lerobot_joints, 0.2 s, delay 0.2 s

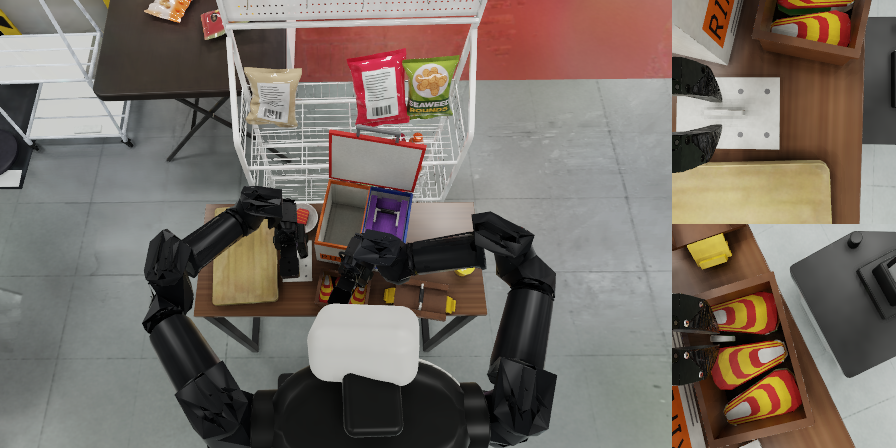R joints -84 -24 112 -107 11 25 67, 355 -7 57, 0 0 -100, 45 89 0, 13. L joints -76 36 -94 -76 -28 -43 -66, 437 160 58, -6 0 -100, 0 100 0, 26. Camera 9 43 1347, 38 0 -93, -3 -100 -1
{"right_j1.pos": -84.2, "right_j2.pos": -23.7, "right_j3.pos": 112.0, "right_j4.pos": -107.3, "right_j5.pos": 10.7, "right_j6.pos": 25.3, "right_j7.pos": 66.8, "right_grip.pos": 14, "left_j1.pos": -76.5, "left_j2.pos": 35.9, "left_j3.pos": -94.5, "left_j4.pos": -75.6, "left_j5.pos": -28.0, "left_j6.pos": -42.8, "left_j7.pos": -66.0, "left_grip.pos": 28}

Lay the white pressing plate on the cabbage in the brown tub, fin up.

{"right_j1.pos": -84.2, "right_j2.pos": -23.7, "right_j3.pos": 112.0, "right_j4.pos": -107.3, "right_j5.pos": 10.7, "right_j6.pos": 25.2, "right_j7.pos": 66.9, "right_grip.pos": 15, "left_j1.pos": -75.7, "left_j2.pos": 35.4, "left_j3.pos": -94.6, "left_j4.pos": -74.9, "left_j5.pos": -28.9, "left_j6.pos": -42.6, "left_j7.pos": -65.1, "left_grip.pos": 27}
